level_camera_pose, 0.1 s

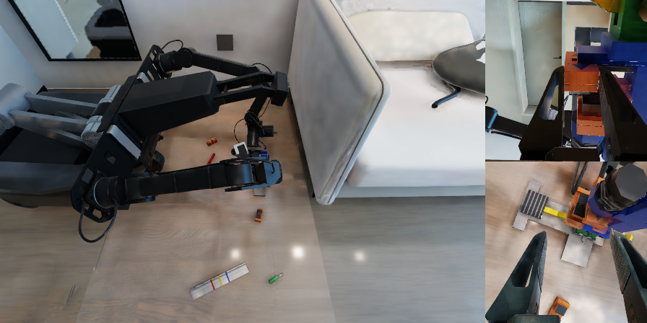R 29 770 566, -2 71 71, 94 -23 26, 50. L 48 883 664, -6 26 -96, 100 1 -5, 26. Camera 980, 1 79 61, 100 -1 0
R507692392498571571594477526050 L512721416494526404600501495026

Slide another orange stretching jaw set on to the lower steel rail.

R507693392498571571594477526050 L515721416496527404600499495000
